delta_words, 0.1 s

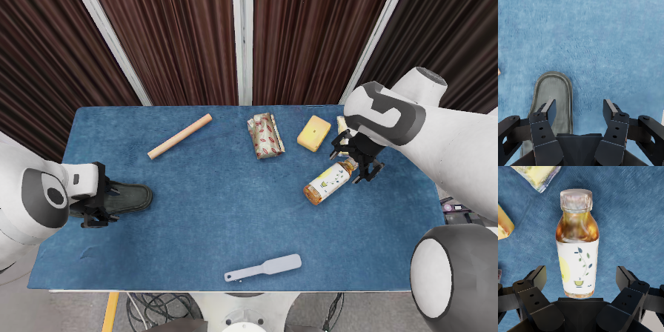R 265 785 326, -30 93 -23, 60 -1 -80, 82. L -351 734 205, 24 97 5, 14 2 -99, 57. Camera 883, -1 92 39, 100 1 0

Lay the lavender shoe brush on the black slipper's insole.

R right 0 tipaway 0 close 1 L right 36 up 11 near 20 tipnear 1 ccw 1 tipleft 1 open 13
